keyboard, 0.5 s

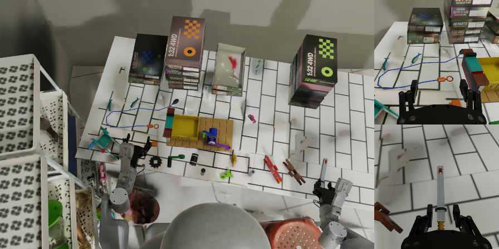R 555 1195 239, 29 56 78, 94 0 -34, 33. L -168 1111 394, 14 27 95, 99 0 -15, 69. Camera 1236, 1 93 38, 100 -2 0

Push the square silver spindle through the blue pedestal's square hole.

R> a2 f18 x32
